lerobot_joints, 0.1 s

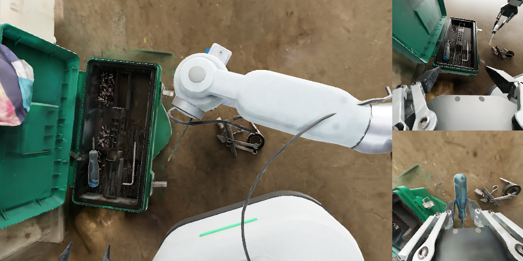R joints -32 64 -30 93 132 11 79, 385 -45 154, 4 12 -99, -75 -65 -11, 29. L joints 154 -67 -62 -124 -26 -11 23, 127 332 294, 72 -26 -64, -34 -94 0, 101. Camera 284 -100 849, 4 14 -99, -34 -93 -15
{"right_j1.pos": -32.4, "right_j2.pos": 63.8, "right_j3.pos": -29.9, "right_j4.pos": 92.7, "right_j5.pos": 132.1, "right_j6.pos": 11.5, "right_j7.pos": 79.1, "right_grip.pos": 29, "left_j1.pos": 153.5, "left_j2.pos": -66.8, "left_j3.pos": -61.6, "left_j4.pos": -124.1, "left_j5.pos": -26.0, "left_j6.pos": -11.1, "left_j7.pos": 23.4, "left_grip.pos": 100}

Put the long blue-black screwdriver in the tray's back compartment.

{"right_j1.pos": -31.4, "right_j2.pos": 65.1, "right_j3.pos": -29.7, "right_j4.pos": 94.0, "right_j5.pos": 132.1, "right_j6.pos": 9.6, "right_j7.pos": 76.8, "right_grip.pos": 14, "left_j1.pos": 153.5, "left_j2.pos": -66.8, "left_j3.pos": -61.6, "left_j4.pos": -124.1, "left_j5.pos": -26.0, "left_j6.pos": -11.1, "left_j7.pos": 23.4, "left_grip.pos": 100}
